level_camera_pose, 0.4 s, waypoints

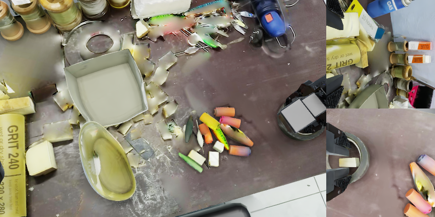R 329 736 218, 0 100 0, -52 0 86, 23. L -376 623 112, 0 57 82, 100 0 0, 82. Camera 767, 0 95 31, 100 0 0
R582684304500600500448500586023 L406656278500557582600500500082

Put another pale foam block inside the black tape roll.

R575676301500600500459500591024
